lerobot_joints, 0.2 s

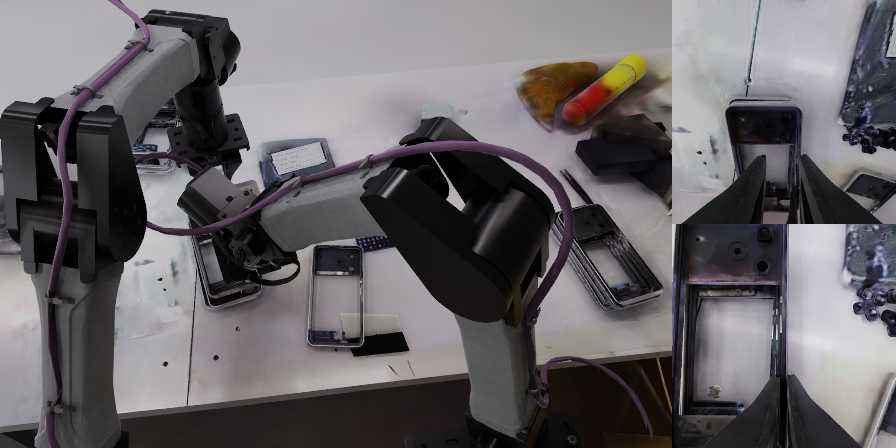R joints 48 110 64 -21 16 32, 318 49 45, 48 10 -87, 22 -98 0, 4. L joints -19 130 118 -77 -1 -31, 423 90 109, 3 1 -100, 21 -98 -1, 21. Camera -123 -8 706, 59 -9 -81, -14 -99 0
{"right_j1.pos": 47.5, "right_j2.pos": 109.5, "right_j3.pos": 64.4, "right_j4.pos": -20.7, "right_j5.pos": 16.5, "right_j6.pos": 31.6, "right_grip.pos": 5, "left_j1.pos": -18.9, "left_j2.pos": 129.7, "left_j3.pos": 117.9, "left_j4.pos": -77.0, "left_j5.pos": -1.4, "left_j6.pos": -31.1, "left_grip.pos": 24}

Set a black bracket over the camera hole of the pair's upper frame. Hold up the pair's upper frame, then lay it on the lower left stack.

{"right_j1.pos": 47.8, "right_j2.pos": 110.0, "right_j3.pos": 63.3, "right_j4.pos": -19.3, "right_j5.pos": 16.5, "right_j6.pos": 31.7, "right_grip.pos": 0, "left_j1.pos": -19.0, "left_j2.pos": 129.9, "left_j3.pos": 118.0, "left_j4.pos": -76.9, "left_j5.pos": -1.4, "left_j6.pos": -31.1, "left_grip.pos": 24}
